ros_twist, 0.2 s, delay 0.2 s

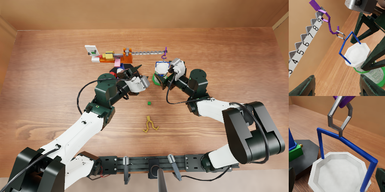R 409 -66 138, 72 65 -24, 67 -74 0, 92. L 355 32 212, 69 -69 -23, -66 -47 -59, 51. Camera 61 25 785, 32 0 -95, -2 -100 -1

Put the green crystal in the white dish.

right_twist: {linear: {x: -0.022, y: -0.018, z: 0.012}, angular: {x: 0.00, y: 0.00, z: 0.00}}
right_gripper: {position: 0.093}
left_twist: {linear: {x: 0.000, y: 0.000, z: 0.000}, angular: {x: 0.00, y: 0.00, z: 0.00}}
left_gripper: {position: 0.051}
